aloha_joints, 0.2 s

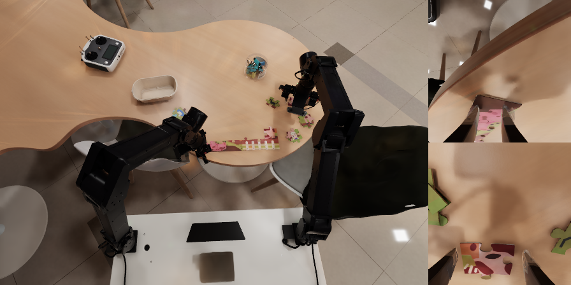R joints -6 145 133 -73 1 -161, 511 -361 17, 4 -2 -100, 42 91 0, 65. L joints -38 112 74 -33 11 -146, 327 22 15, 11 -33 -94, 95 33 0, 23. Camera 11 -4 805, 39 -1 -92, -4 -100 -1
[-0.656, 1.950, 1.284, -0.569, 0.184, -2.555, 0.26, -0.110, 2.535, 2.327, -1.272, 0.019, -2.806, 0.74]

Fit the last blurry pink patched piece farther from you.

[-0.656, 1.950, 1.284, -0.569, 0.184, -2.555, 0.25, -0.111, 2.520, 2.289, -1.239, 0.023, -2.808, 0.75]
